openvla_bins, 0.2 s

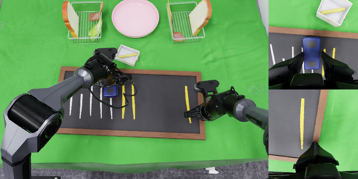R 248 91 878, -3 25 97, 99 -12 6, 0. L -91 -26 906, -1 19 98, 100 -4 2, 52. Camera 871, 1 -39 -92

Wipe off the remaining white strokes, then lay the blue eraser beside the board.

128 128 128 128 128 128 0 128 139 125 128 128 128 31
